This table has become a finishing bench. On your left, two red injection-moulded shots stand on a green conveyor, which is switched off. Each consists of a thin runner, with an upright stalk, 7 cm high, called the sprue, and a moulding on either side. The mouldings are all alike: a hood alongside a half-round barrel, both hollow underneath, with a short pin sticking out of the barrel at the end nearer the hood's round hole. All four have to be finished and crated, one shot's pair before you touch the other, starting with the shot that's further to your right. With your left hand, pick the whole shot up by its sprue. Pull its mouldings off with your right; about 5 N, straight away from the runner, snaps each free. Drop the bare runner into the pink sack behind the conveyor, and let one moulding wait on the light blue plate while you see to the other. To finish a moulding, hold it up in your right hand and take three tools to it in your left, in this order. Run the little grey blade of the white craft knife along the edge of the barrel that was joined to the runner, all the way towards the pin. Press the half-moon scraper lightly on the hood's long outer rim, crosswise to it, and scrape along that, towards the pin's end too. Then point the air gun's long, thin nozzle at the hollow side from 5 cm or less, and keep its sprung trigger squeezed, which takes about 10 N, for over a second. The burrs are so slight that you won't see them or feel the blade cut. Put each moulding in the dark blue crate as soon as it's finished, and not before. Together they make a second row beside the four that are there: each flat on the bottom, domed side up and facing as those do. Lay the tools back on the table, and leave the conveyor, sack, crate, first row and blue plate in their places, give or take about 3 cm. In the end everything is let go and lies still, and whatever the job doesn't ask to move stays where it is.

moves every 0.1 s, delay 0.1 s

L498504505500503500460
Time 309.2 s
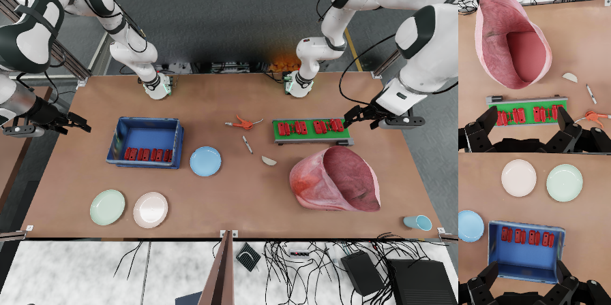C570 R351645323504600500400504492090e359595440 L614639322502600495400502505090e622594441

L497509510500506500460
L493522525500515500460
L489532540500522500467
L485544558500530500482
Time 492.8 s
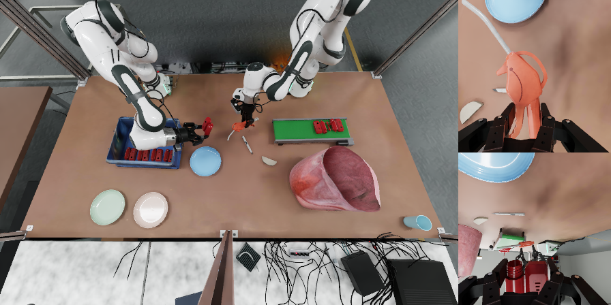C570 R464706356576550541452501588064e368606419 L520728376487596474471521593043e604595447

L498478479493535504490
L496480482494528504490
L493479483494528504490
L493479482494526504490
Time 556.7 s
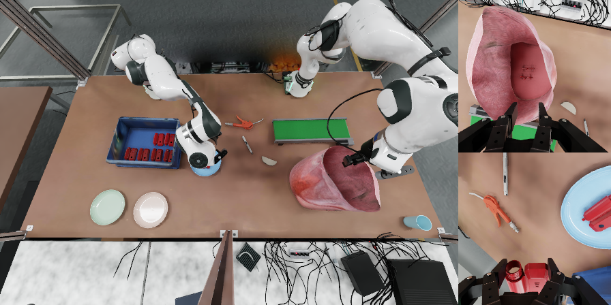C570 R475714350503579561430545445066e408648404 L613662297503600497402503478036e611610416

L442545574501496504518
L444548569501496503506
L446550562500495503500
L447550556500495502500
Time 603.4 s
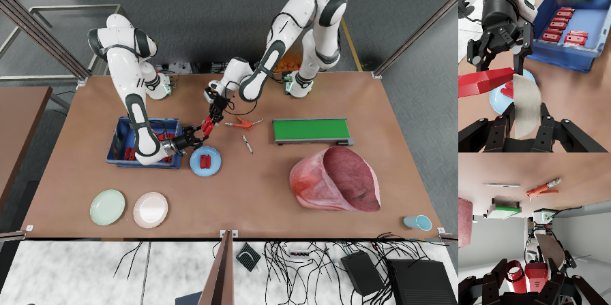C570 R465706355585514551448501585065e389619410 L468710370453577457458523588040e585604444

L495500491
L495499492
L495498492
L497496493
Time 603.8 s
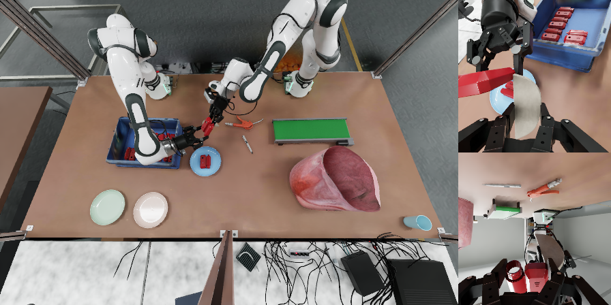C570 R465706355585514551448501586065e389619410 L468710370453577458459523588040e585604443

L498494494
L500491495
L502488496
L505486497
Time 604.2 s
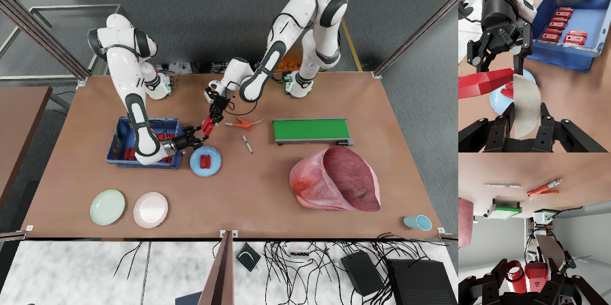C570 R465706355585514551448501586065e389619410 L468709370452577458459523588040e586604443

L507486498
L509487499
L510487499
L510488499
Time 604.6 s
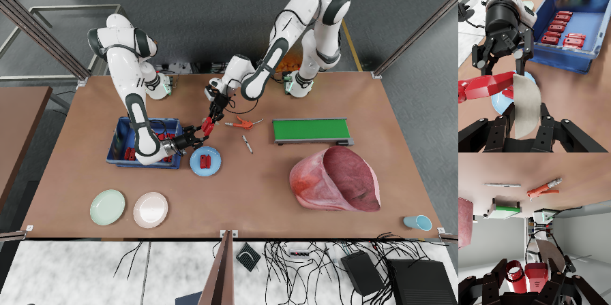C570 R465706356585514551448501585065e389619410 L469706371452576458459523588040e588602444

L510488499
L510488499
L510488498
L510488498
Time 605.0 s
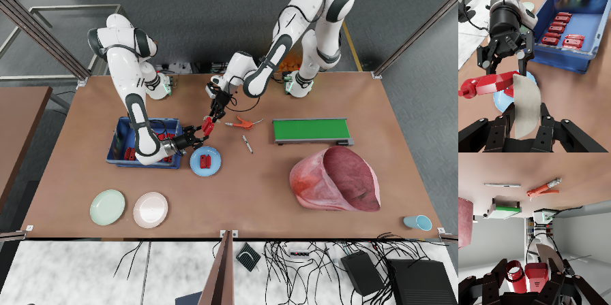C570 R465706356585514551448501585065e389619410 L471703372451576458459523588040e591600446

L511488498
L511488498
L511487498
L511487498
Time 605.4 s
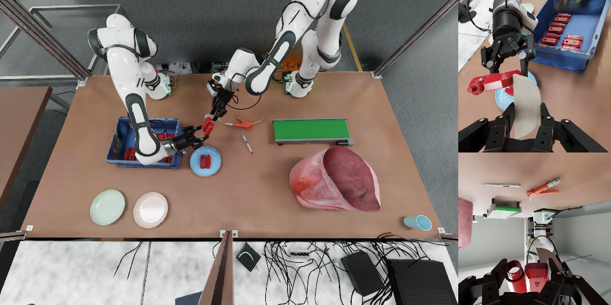C570 R465706356585514551448501585065e389619410 L473700373451577458459523588040e594599447

L511487498
L511488501
L511489503
L517498506502497500490
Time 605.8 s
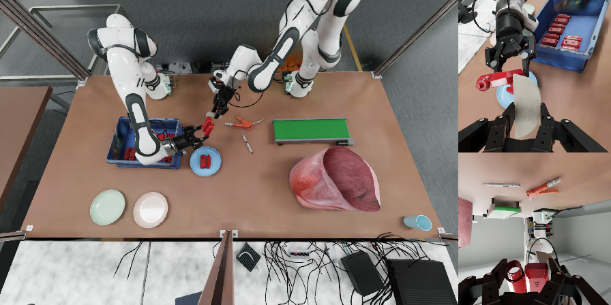C570 R465706356585514552448500585065e389619410 L475697375452577458459523588040e597597449

L522507508502496500490
L535520504506486501490
L544529499509478503490
L551533489513465505490
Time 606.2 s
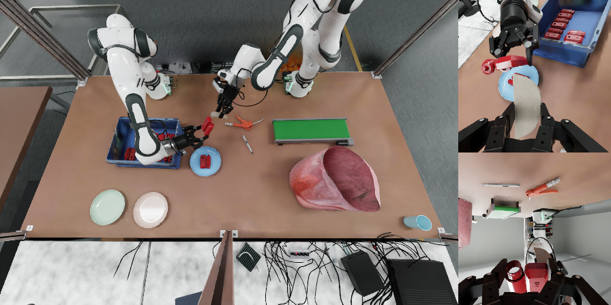C570 R465706356585514552448500585065e389619410 L485702376456578456450520584040e600596450

L553533482516456507490
L553532476519449508490
L552530472520445509490
L550531470521443509490
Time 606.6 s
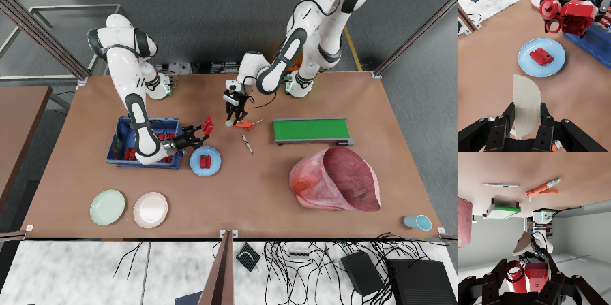C570 R465706356585514552448501585065e389619410 L501711370472583453419506558040e602595450

L549532467521442509490
L547535464521441509490
L544538460521441509490
L540540456521441509490
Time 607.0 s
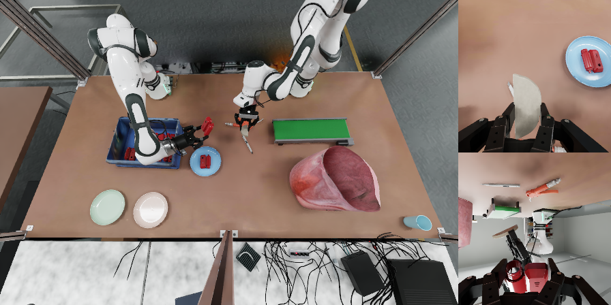C570 R465706356585514552448501585065e389619410 L520719361492592462400491500040e602596448

L536542453520441508490
L534543451519442508490
L533544450519443507490
L533545450517450506490
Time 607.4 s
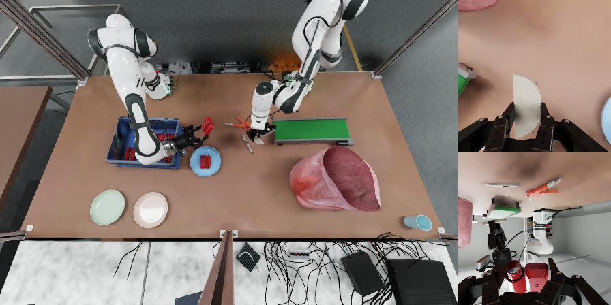C570 R465706356585514552448501585065e389619410 L539730350502599485424492435040e598600439

L533546449515456506490e480535447
L531549449510468504490e484536448
L529551451507477503490
L521553459504486503490
